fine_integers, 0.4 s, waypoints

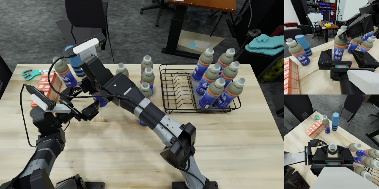R 409 197 279, 60 50 -62, 64 -77 1, 38. L 368 215 211, 79 -60 -10, -61 -80 2, 92. Camera -2 -5 848, 50 -2 -86, -1 -100 1
40879,19735,27850,-24386,-8865,-11785,3789,36765,21519,21139,19528,-6439,17490,9155

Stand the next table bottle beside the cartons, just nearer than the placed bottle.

40976,19835,27442,-24500,-8848,-11676,0,40356,18954,21316,19431,-6406,17603,9238
